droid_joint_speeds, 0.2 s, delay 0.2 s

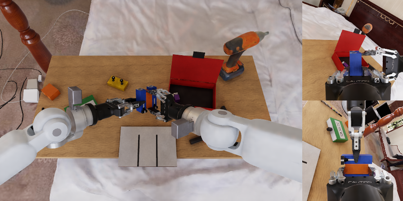R joints 43 42 -87 114 34 -15 -2, 543 30 305, 56 67 -49, 63 4 77, 60. L joints -1 -23 41 -112 -107 23 -2, 533 57 310, 52 -76 -38, -57 -64 51, 30. Camera 147 -7 987, 50 3 -87, 6 -100 -1

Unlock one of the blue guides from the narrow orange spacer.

[0.30, 0.18, 0.06, -0.37, 0.28, 0.15, -0.96, 0.53, -0.02, 0.01, 0.05, -0.03, 0.71, -0.07, 0.25, 0.82]
